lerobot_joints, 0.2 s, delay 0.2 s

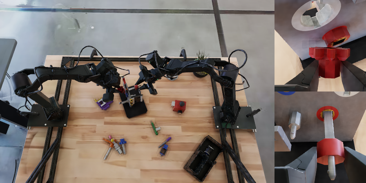R joints -29 116 73 -6 -37 -34, 148 19 87, -28 74 -61, 94 33 -2, 26. L joints 31 88 46 -15 20 27, 132 120 83, -4 -61 -79, -100 5 1, 20. Camera -300 14 1030, 41 1 -91, 1 -100 0
{"right_j1.pos": -29.0, "right_j2.pos": 115.9, "right_j3.pos": 72.7, "right_j4.pos": -6.1, "right_j5.pos": -37.1, "right_j6.pos": -34.1, "right_grip.pos": 32, "left_j1.pos": 30.9, "left_j2.pos": 88.1, "left_j3.pos": 46.3, "left_j4.pos": -15.3, "left_j5.pos": 20.1, "left_j6.pos": 27.4, "left_grip.pos": 25}

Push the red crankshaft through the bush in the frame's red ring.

{"right_j1.pos": -30.8, "right_j2.pos": 122.1, "right_j3.pos": 82.8, "right_j4.pos": -17.2, "right_j5.pos": -46.1, "right_j6.pos": -29.1, "right_grip.pos": 0, "left_j1.pos": 30.9, "left_j2.pos": 88.1, "left_j3.pos": 46.3, "left_j4.pos": -15.3, "left_j5.pos": 20.1, "left_j6.pos": 27.4, "left_grip.pos": 0}
